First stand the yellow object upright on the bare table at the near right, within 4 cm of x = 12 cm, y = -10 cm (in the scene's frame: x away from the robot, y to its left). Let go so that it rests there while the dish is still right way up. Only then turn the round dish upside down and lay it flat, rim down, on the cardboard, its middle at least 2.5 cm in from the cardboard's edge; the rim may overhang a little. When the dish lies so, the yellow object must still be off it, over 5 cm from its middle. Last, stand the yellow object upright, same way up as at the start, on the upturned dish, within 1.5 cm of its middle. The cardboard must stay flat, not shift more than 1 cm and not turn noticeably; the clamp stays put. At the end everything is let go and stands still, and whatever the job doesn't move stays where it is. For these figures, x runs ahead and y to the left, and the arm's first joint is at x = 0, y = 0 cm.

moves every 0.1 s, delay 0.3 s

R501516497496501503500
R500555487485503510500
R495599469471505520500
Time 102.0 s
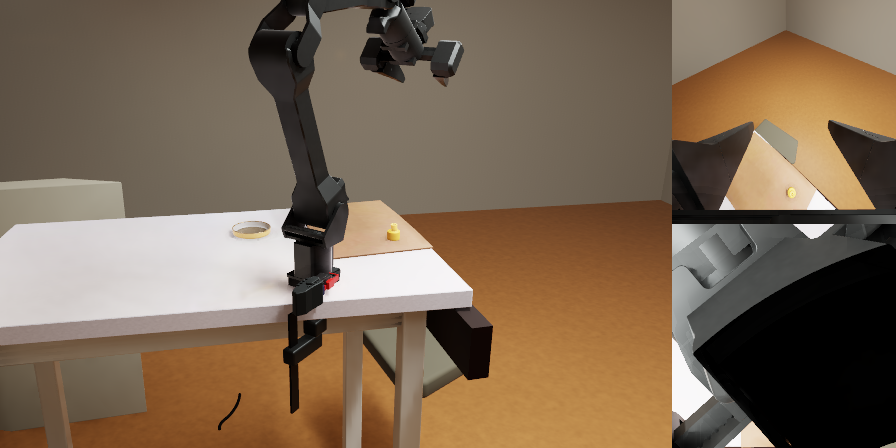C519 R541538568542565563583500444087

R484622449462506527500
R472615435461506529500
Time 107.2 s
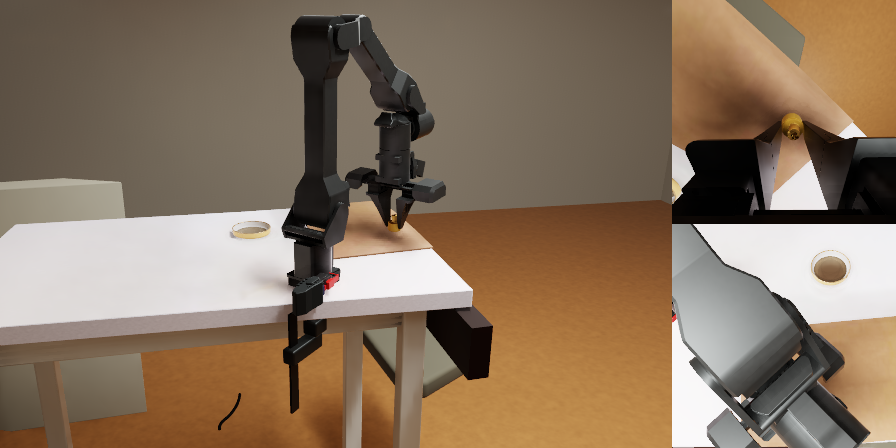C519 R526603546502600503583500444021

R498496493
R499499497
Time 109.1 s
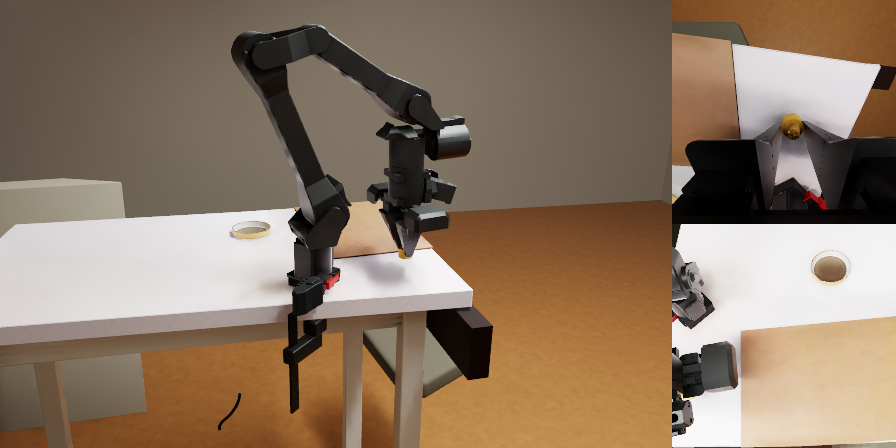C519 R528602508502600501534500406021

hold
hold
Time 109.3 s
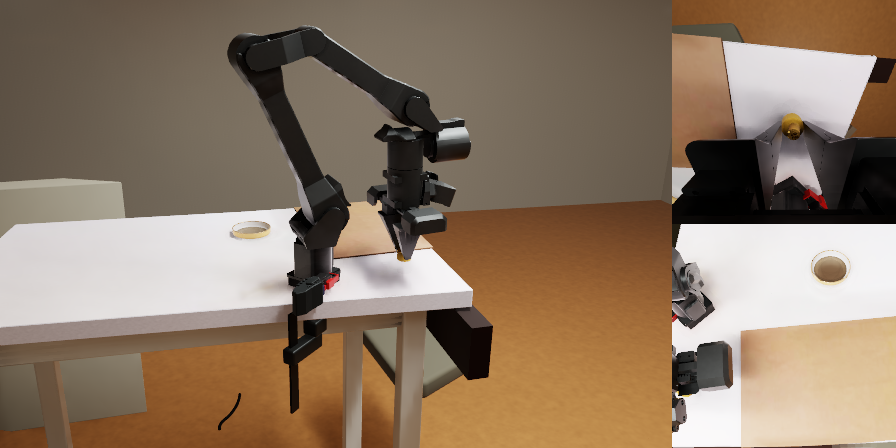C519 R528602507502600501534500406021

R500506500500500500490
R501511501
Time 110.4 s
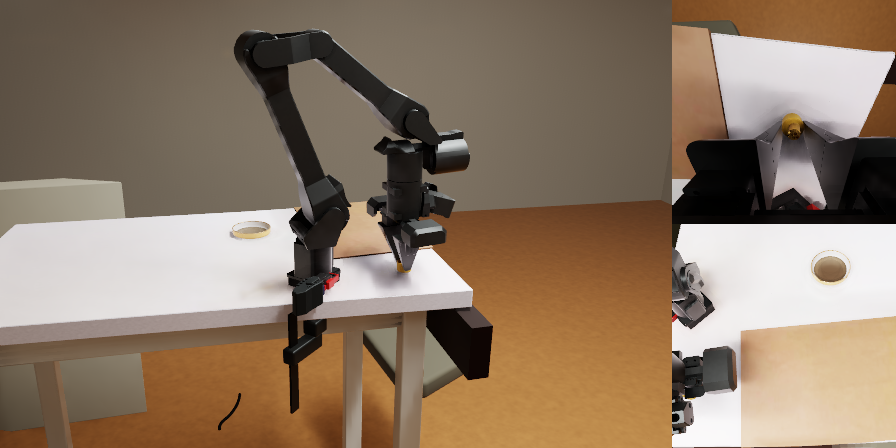C519 R528607507503600501534500406020

hold
hold
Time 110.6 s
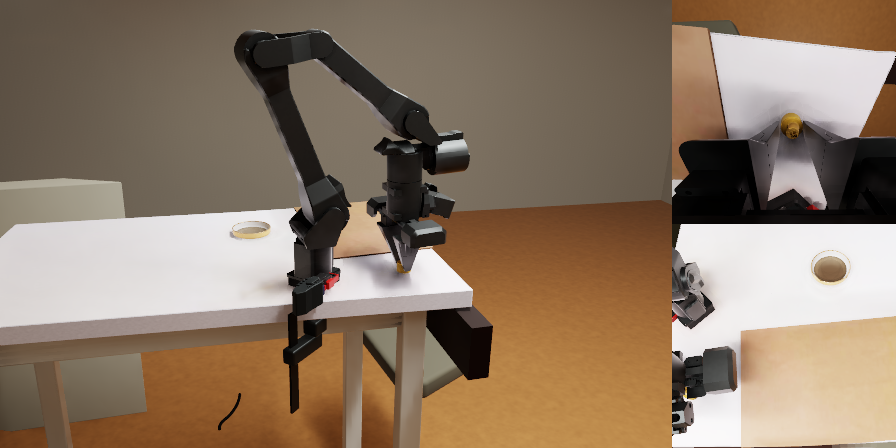C519 R528607507503600501534500406035

hold
hold
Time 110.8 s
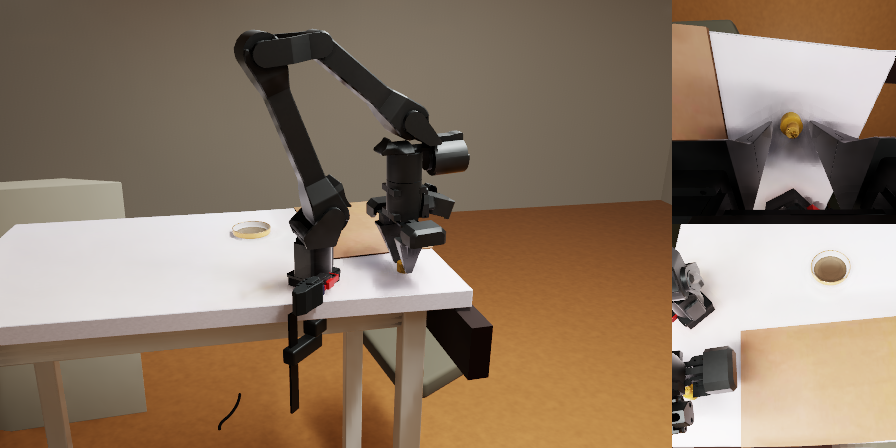C519 R528607507503600501534500406043

R500494501500500500540
R501488501500500500540
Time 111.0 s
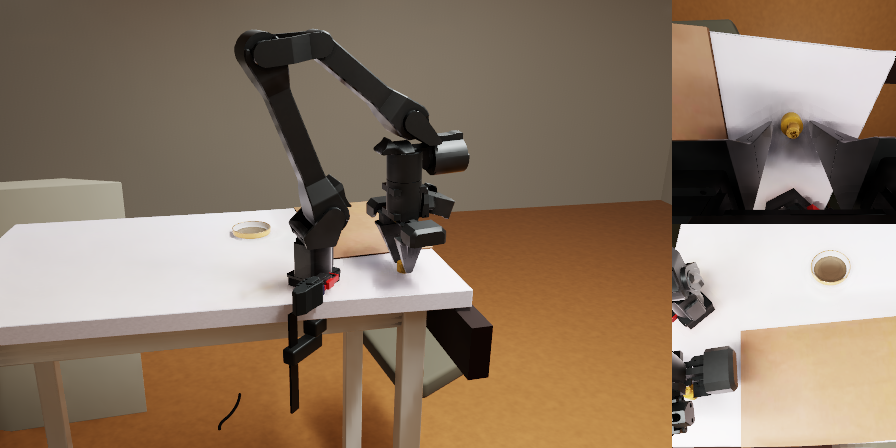C519 R528607507503600501534500406043

R500485500500500500530
R500485500500500500508
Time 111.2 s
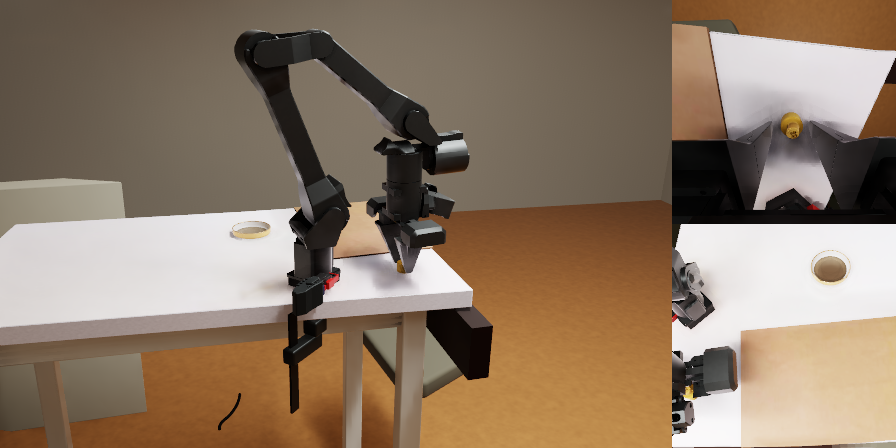C519 R528607507503600501534500406056

R501485500
R500485500
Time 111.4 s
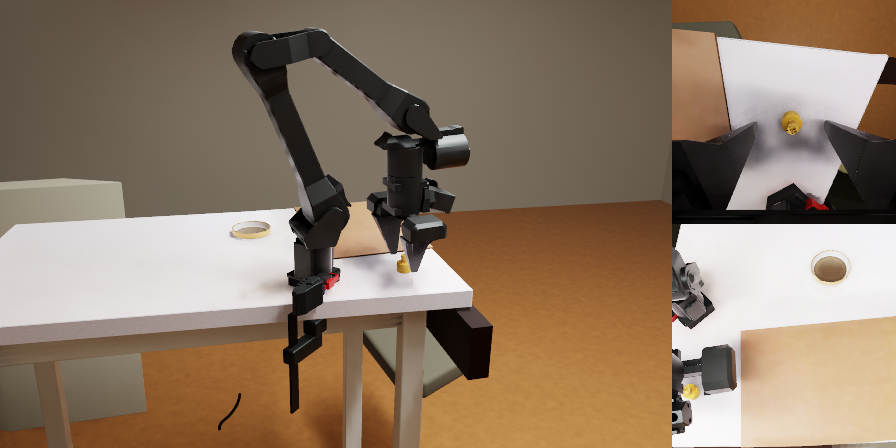C519 R528604507502600501534500406082

R500485500
R500485500
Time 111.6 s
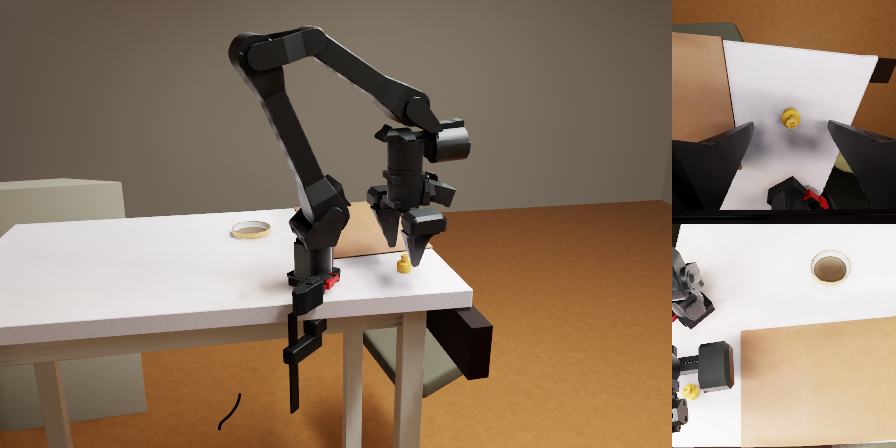C519 R528601507502600501534500406086

R500489500
R500495500
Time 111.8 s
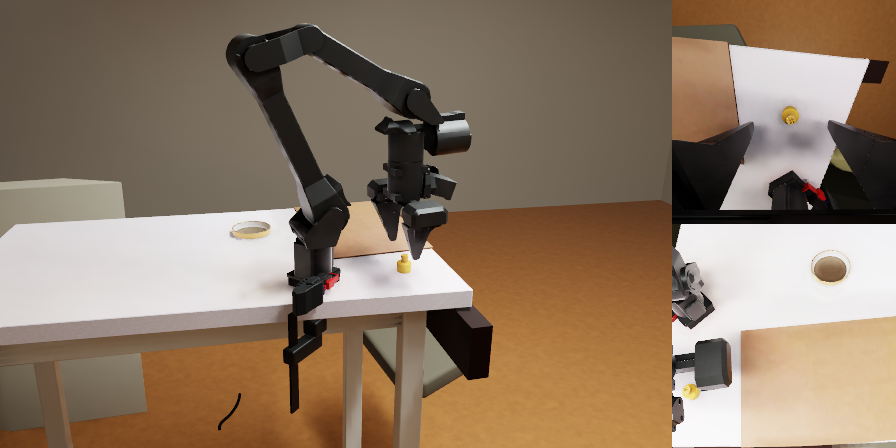C519 R528598507502600501534500406086

hold
hold
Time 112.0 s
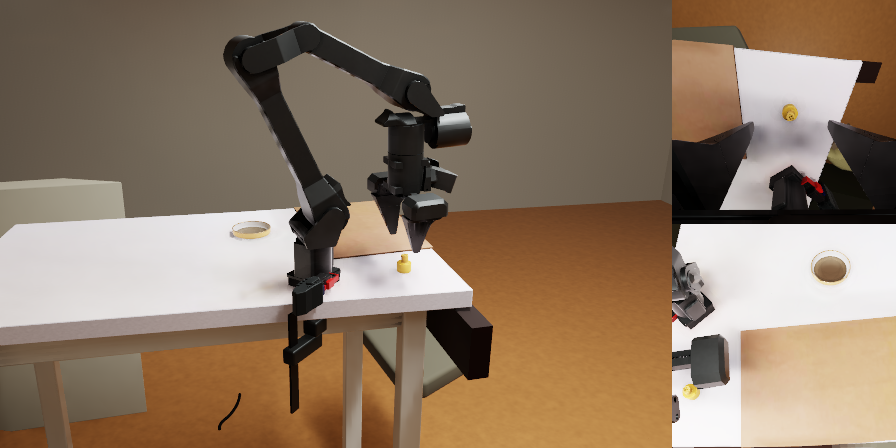C519 R528596507502600501534500406086

hold
R501500501501499499500
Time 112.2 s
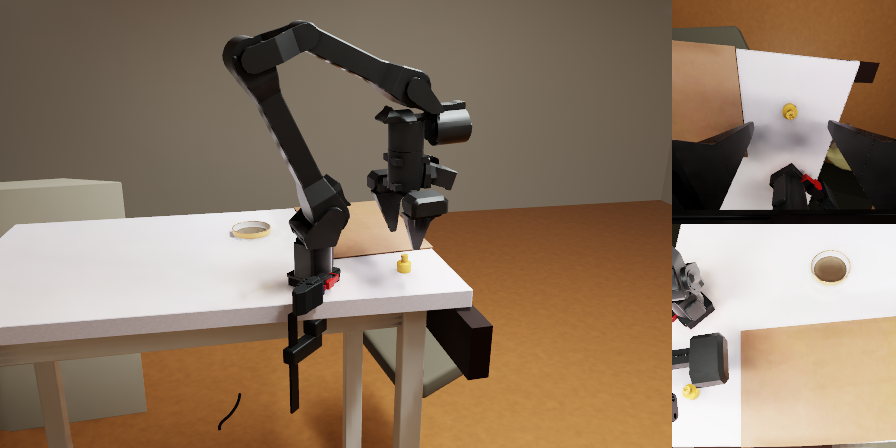C519 R528595507502600501534500406086

R500501504501497498500
R500503510501494497500
R500504515502490496500
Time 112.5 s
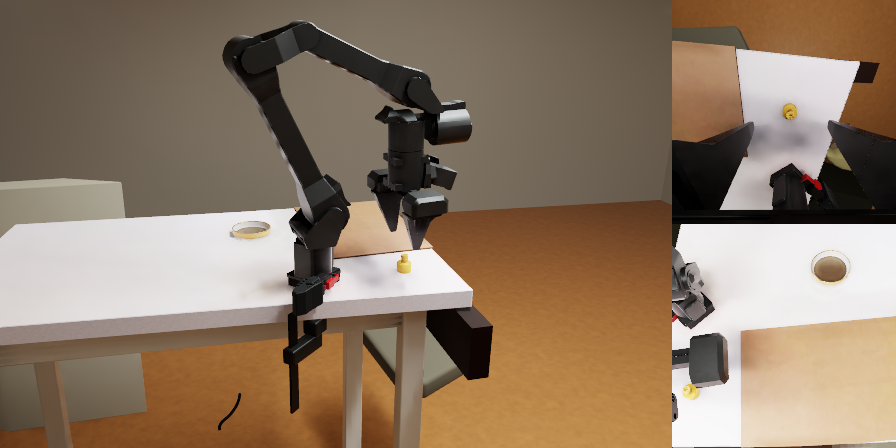C519 R528595507502600501534500406086

R499505520503487494500
R497505525504484494500
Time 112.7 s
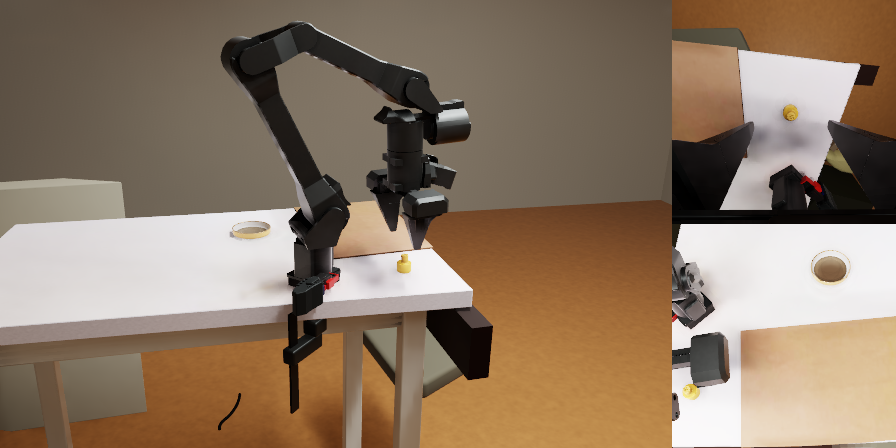C519 R528595508504600502537500407086

R495505530504482493500
R491505533505480492500
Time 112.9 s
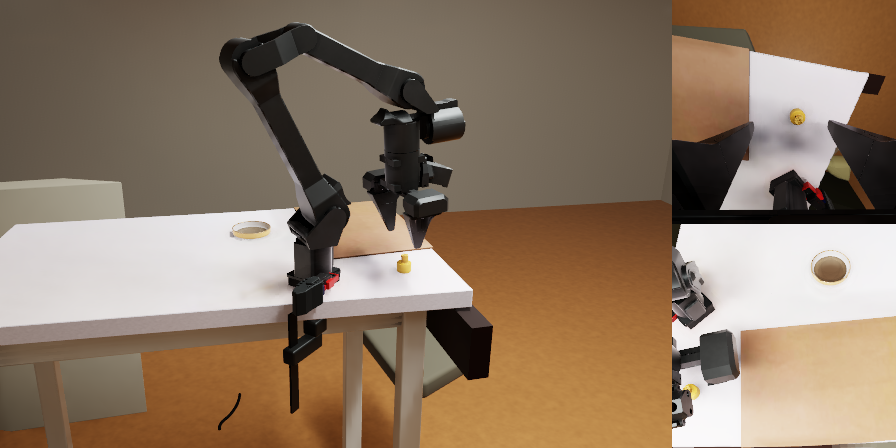C519 R528596512507600504543500410086

R487505536507478492500
R483505538508476492500
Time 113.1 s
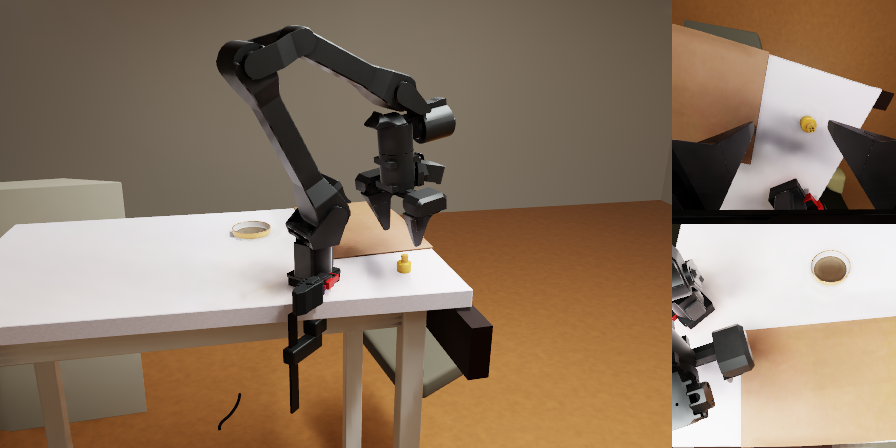C519 R527597517511599507554500416086

R477505539509475492500
R470504539510473493500
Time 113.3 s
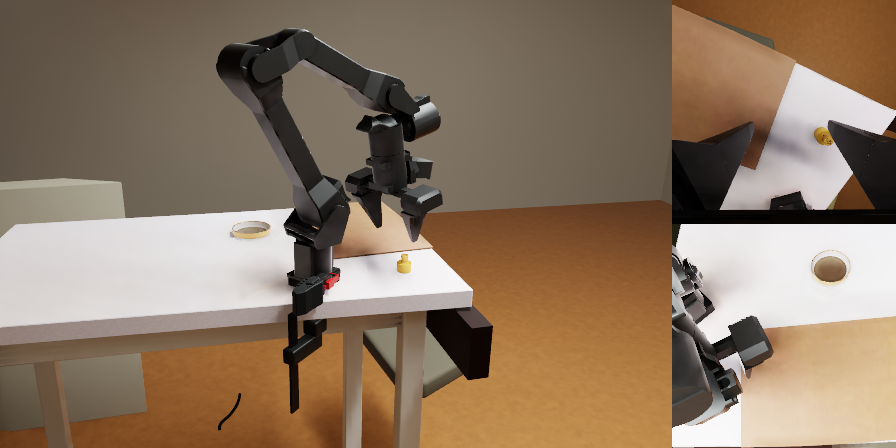C519 R524598526516598515568500427086

R465502537511473494500
R460500535512473494500
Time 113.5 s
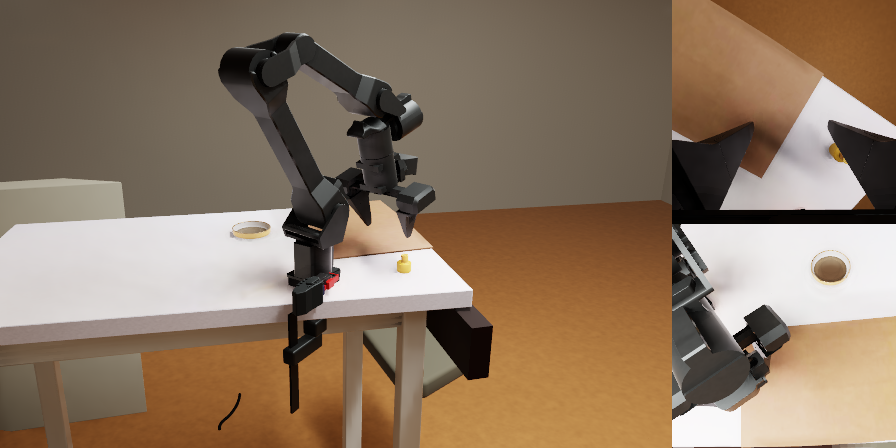C519 R522599532517596522577500436086

R455500530513473496500
R452499526513473497500
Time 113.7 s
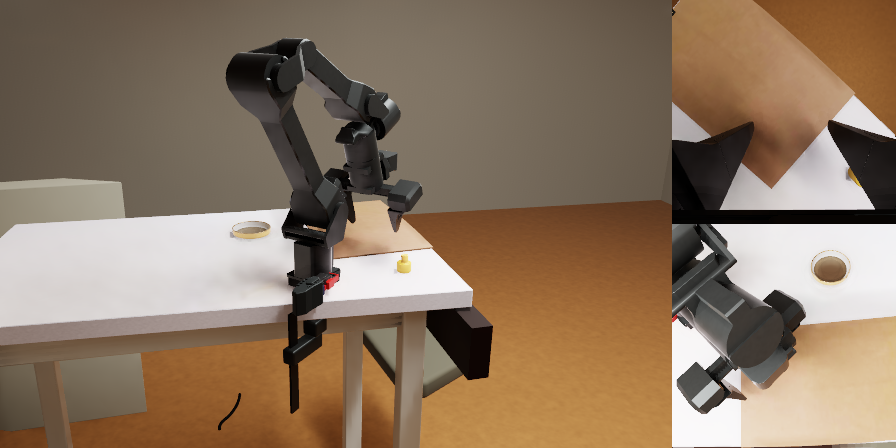C519 R515600539517593532588500452086

R449499520512474498500
R448497515512474499500
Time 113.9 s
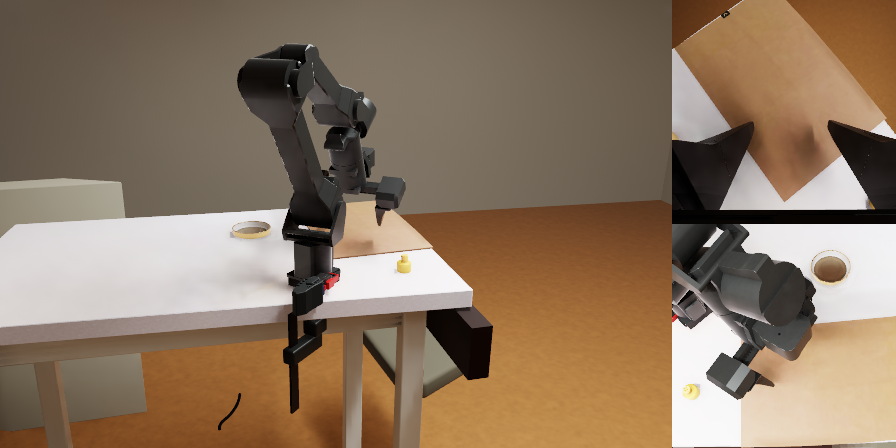C519 R507600546513590542595500470086

R448497509512475500500
R450497504511477501500
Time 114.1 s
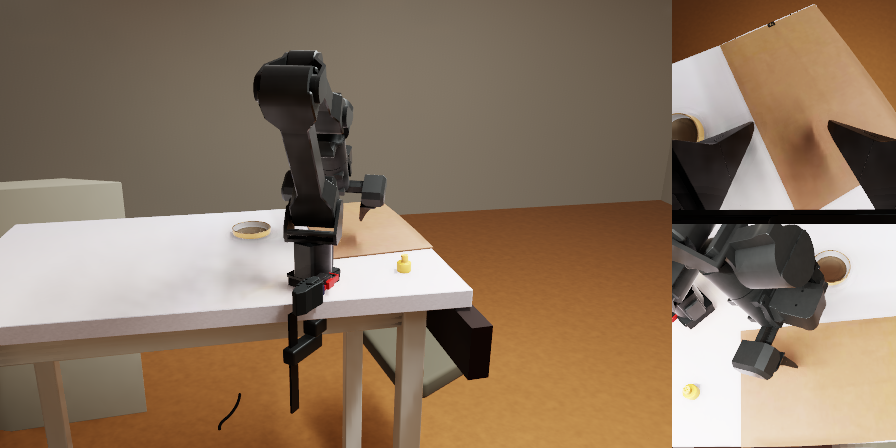C519 R495600552504584554600500493086

R452496499510478502500
R457495496509480503500
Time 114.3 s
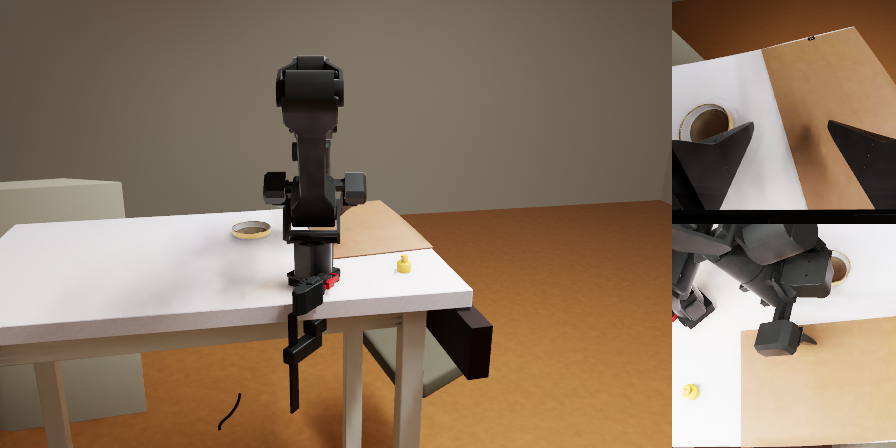C519 R485599554494579561600500509086

R462496493508483503500
R468497492507486503500
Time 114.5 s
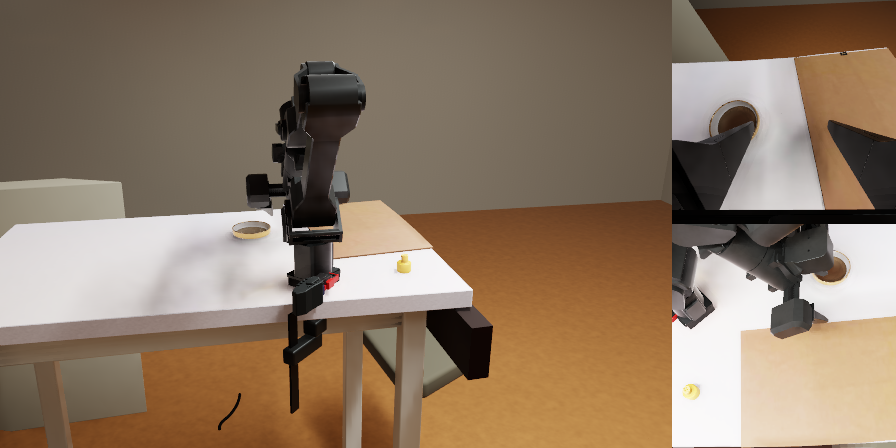C519 R477599554486576564598500521086

R474498492505488502500
R483499494503491501500
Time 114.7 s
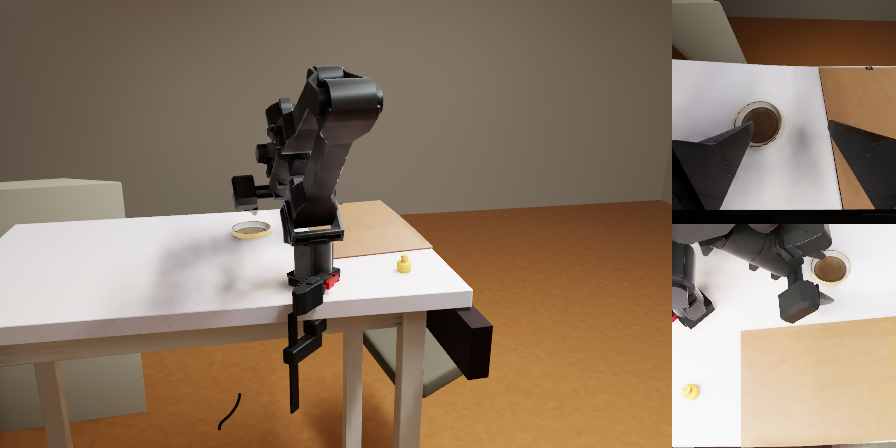C519 R467597553473571566593501537086

R490498496502495501500
R496500498
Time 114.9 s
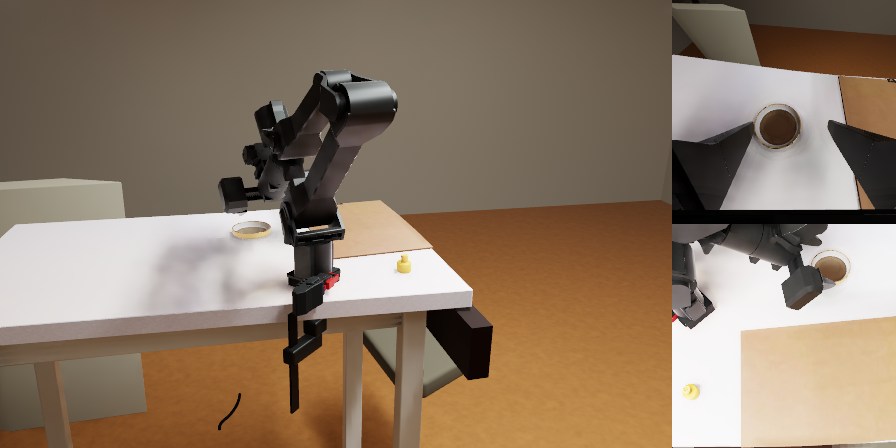C519 R462597551467567566590501545086

hold
hold
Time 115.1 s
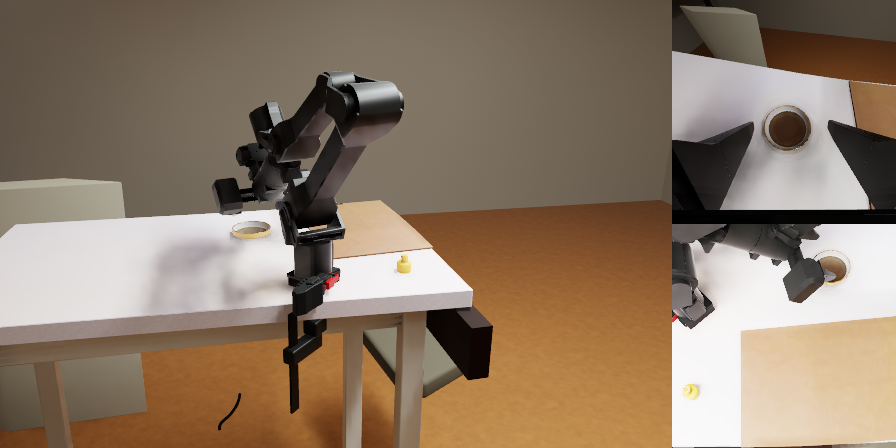C519 R460597550464567566588500547086

hold
hold
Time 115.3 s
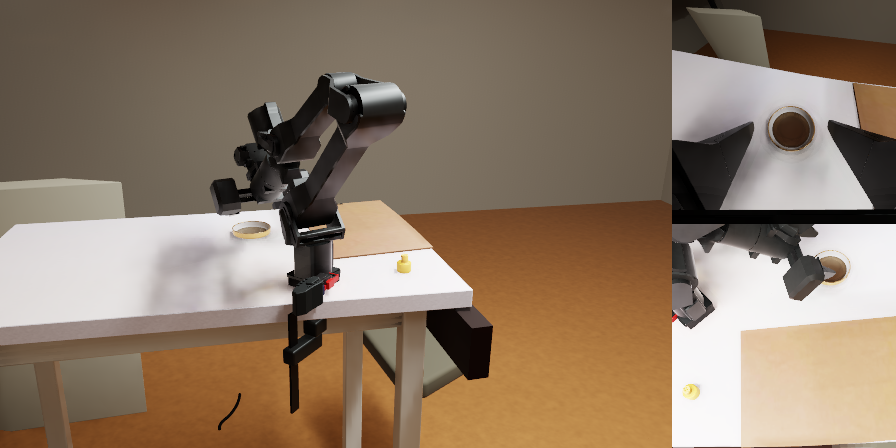C519 R459597550463566566587501548086

hold
R498503504
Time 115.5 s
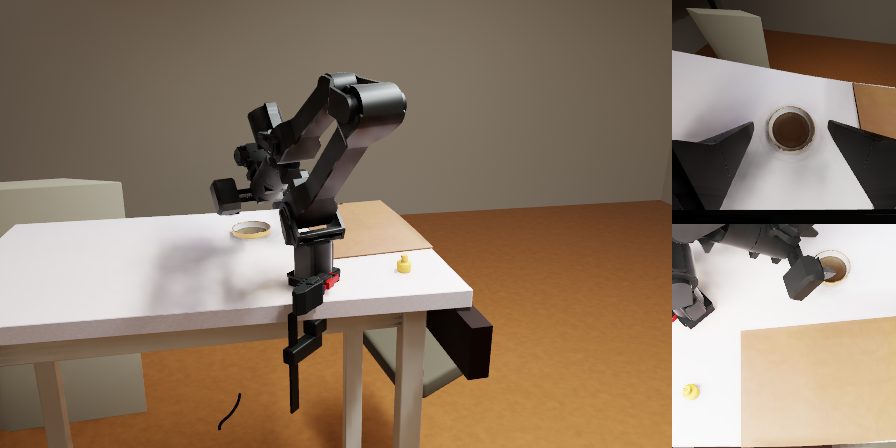C519 R459597550463566566587501548086

R496507509
R497505507
R498507505499500499500
R498511505
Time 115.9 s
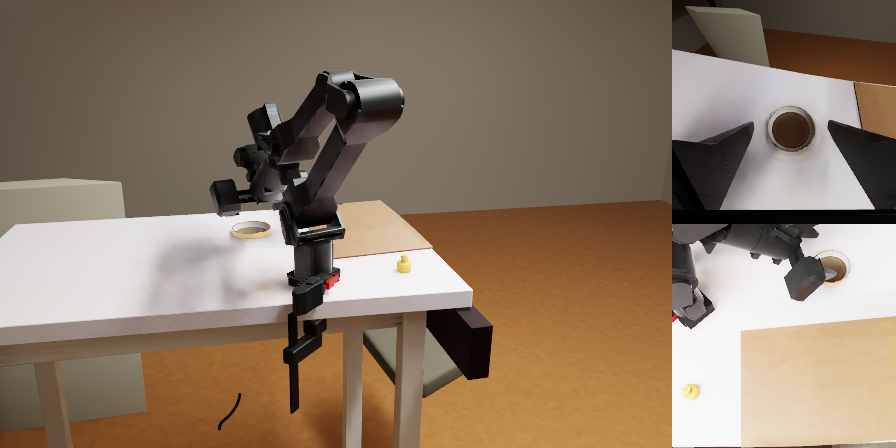C519 R459598551463566565588501548086

R499507505
R499507502
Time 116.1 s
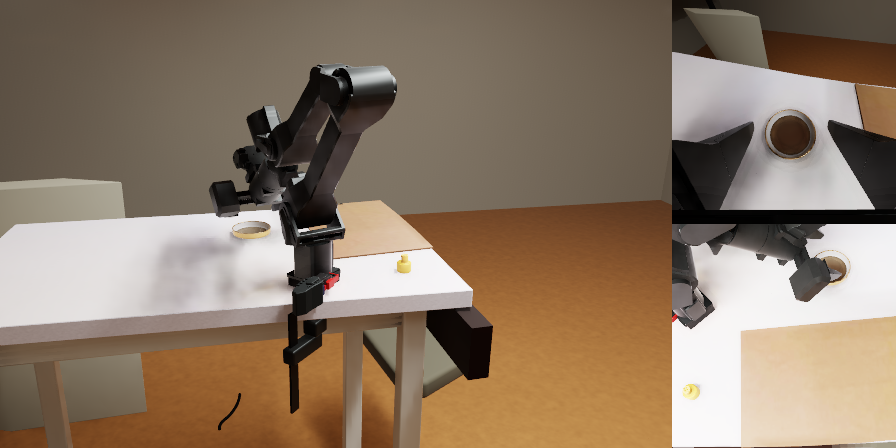C519 R458599552464567565588501548086

R500510500
R500510501
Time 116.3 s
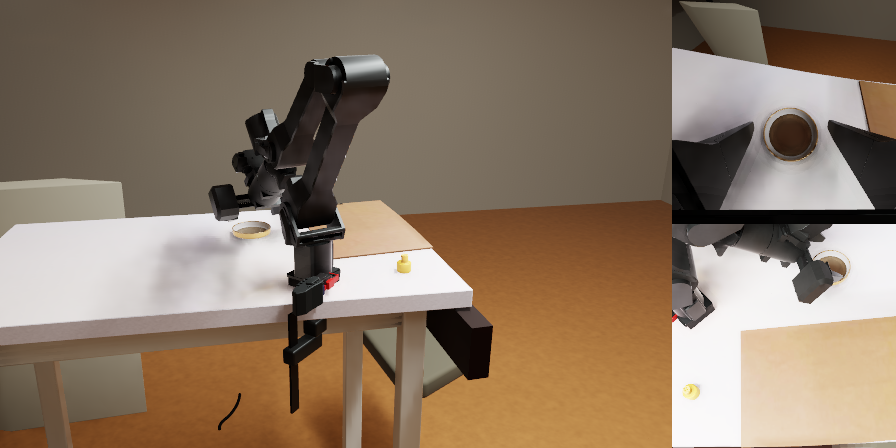C519 R458601554464567565588500548086

R500507501
R499507500
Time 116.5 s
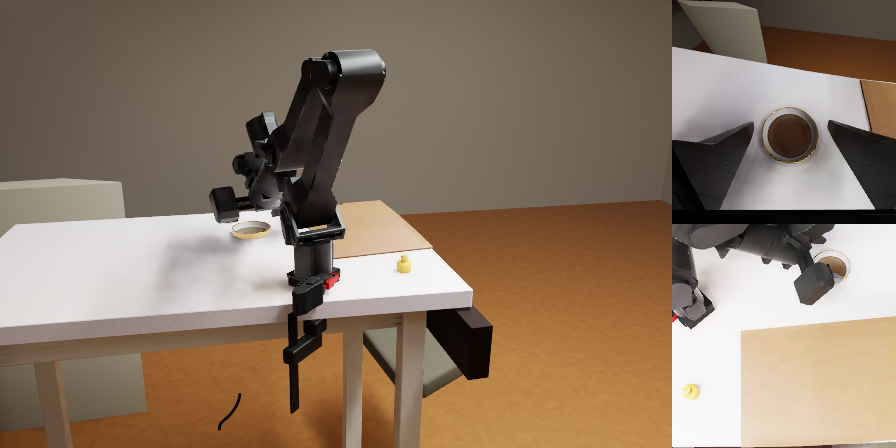C519 R458602554464567565588500548086

R500507500
R500506500
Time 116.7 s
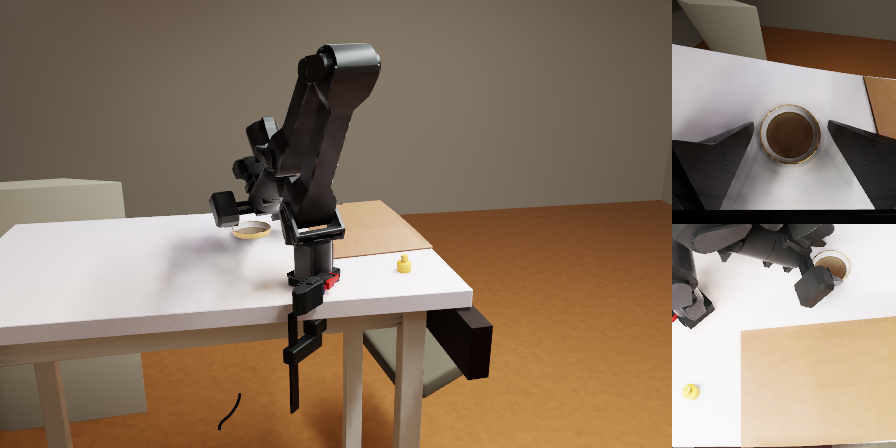C519 R458604554464567565588500548086

R500505499
R500502500500500500495
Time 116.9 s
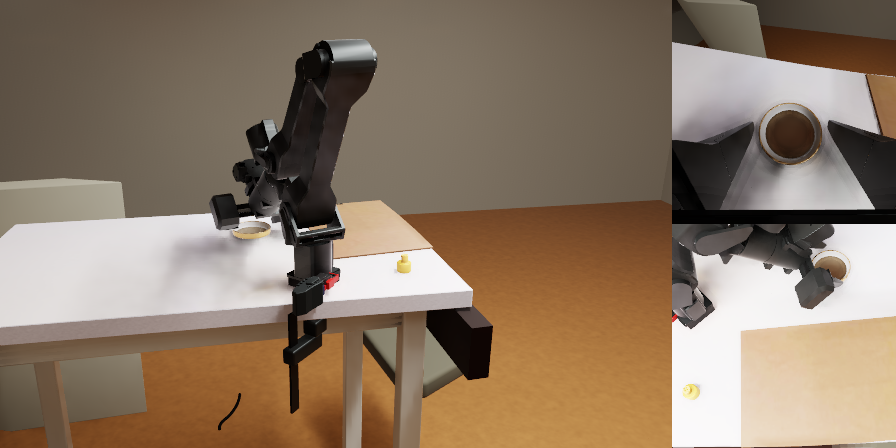C519 R458606554464567565588500548086

R500501500500501500495
R500500500500500500495
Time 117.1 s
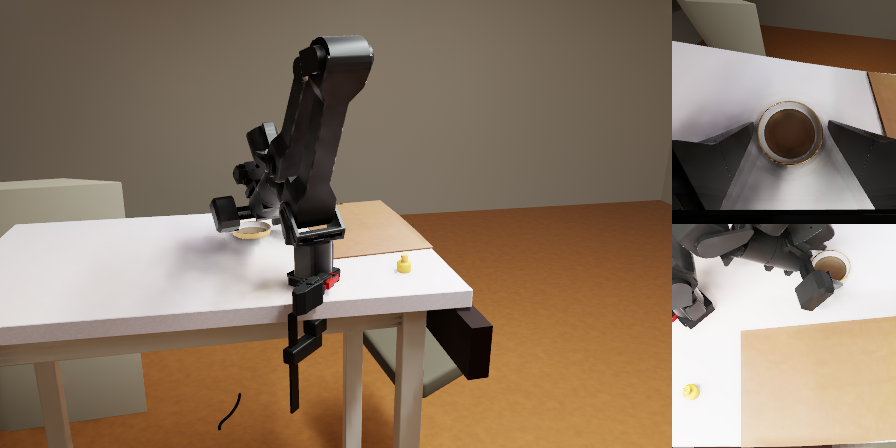C519 R458606554464567565588500548086

R499500500500500500495
R500500500500500500495
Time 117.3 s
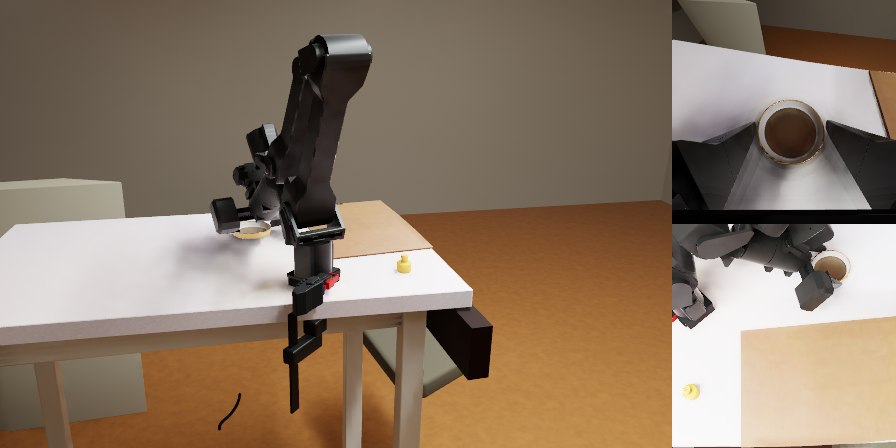C519 R458607554464567565588500548079

R500500500500500500495
R500500500500500500495
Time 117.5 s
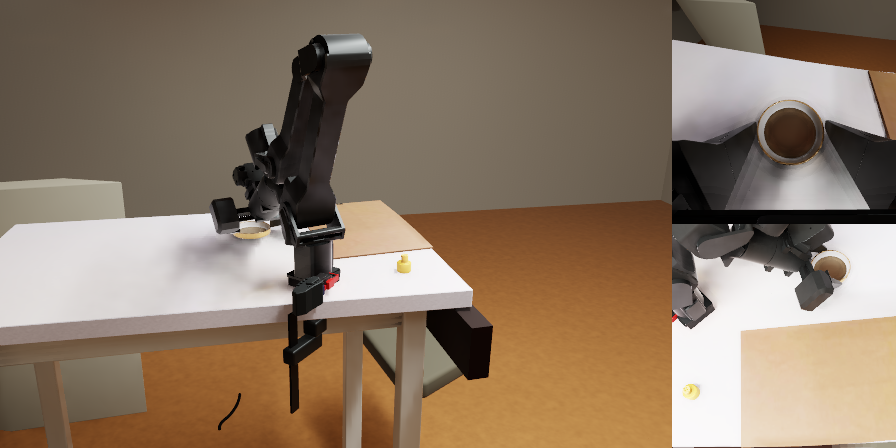C519 R458607554465567565588500548077

R499500500500500500495
R500493500500500500508
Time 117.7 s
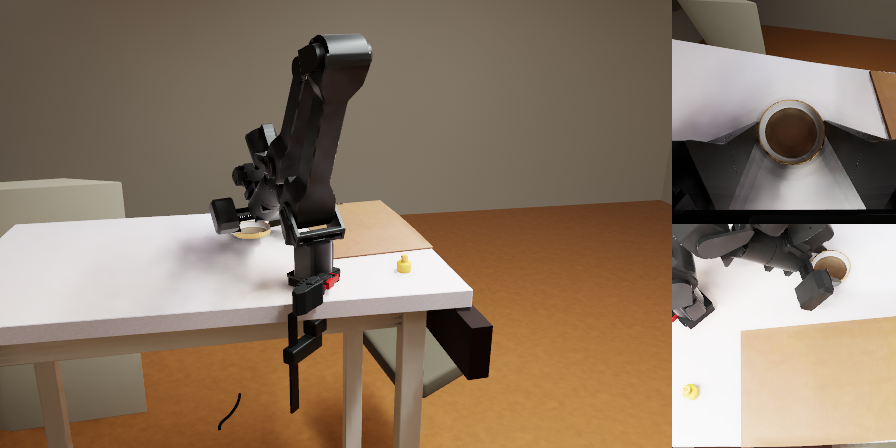C519 R458607554464567565588500548074

R500488500
R500491500
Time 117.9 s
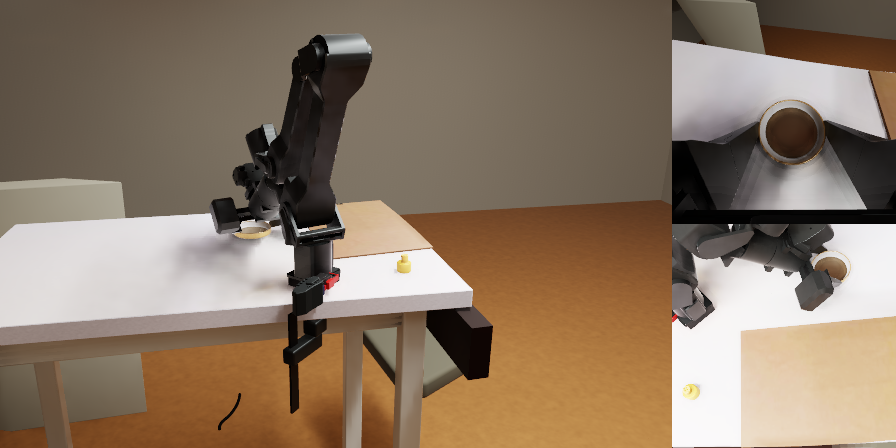C519 R458607554464567565588500548073

R500490500
R500487500
